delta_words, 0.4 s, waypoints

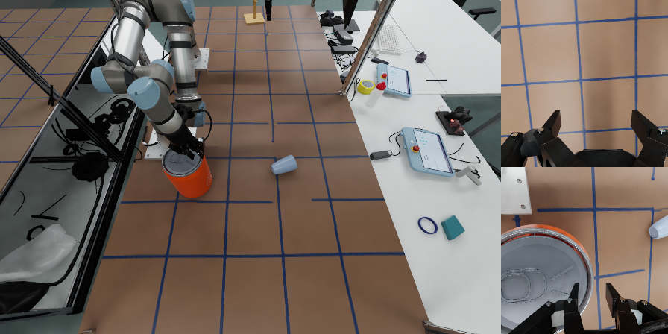R -209 665 435, 24 97 -2, 97 -25 -4, 36. L 101 564 1280, 13 99 -1, -5 -1 -100, 89. Camera 911, 0 87 50, 100 0 0

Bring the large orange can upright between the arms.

R right 14 down 60 away 4 tipaway 0 close 4
